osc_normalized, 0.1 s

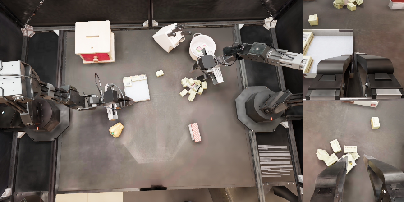R 144 -177 88, -13 67 -73, 96 28 9, 27. L 53 95 28, 10 -90 -42, -99 -11 1, 1. Camera -146 15 917, 22 -1 -98, -4 -100 0

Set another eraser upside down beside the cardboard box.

[-0.002, -0.017, 0.002, 0.008, 0.002, 0.009, 0.13, 0.000, 0.000, 0.000, 0.000, 0.000, 0.000, 1.00]
